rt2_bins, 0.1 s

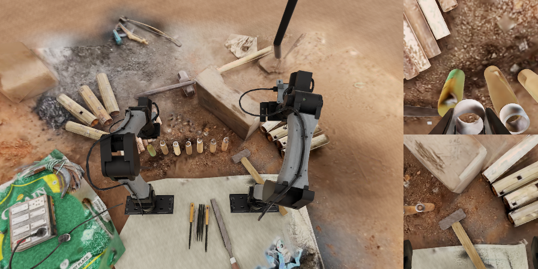R 268 -280 403, 45 -2 -89, -3 -100 0, 98. L 309 236 154, 10 1 -99, 5 -100 -1, 25. Camera -158 -1 1064, 46 0 -89, -2 -100 0

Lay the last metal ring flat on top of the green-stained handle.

0 128 128 128 128 128 128 0 123 134 124 128 130 129 209
